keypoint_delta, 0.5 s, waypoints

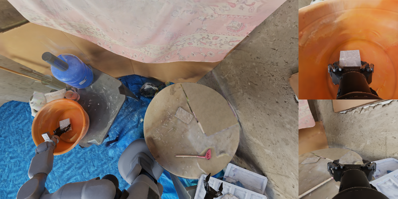R 484 982 -405, 58 27 77, 79 5 -61, 102. L -789 1166 -38, -15 83 54, 96 0 27, 93. Camera 1198, -1 98 17, 100 1 0

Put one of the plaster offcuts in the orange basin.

R500500500500500500499500500 L500518503460500489540500511
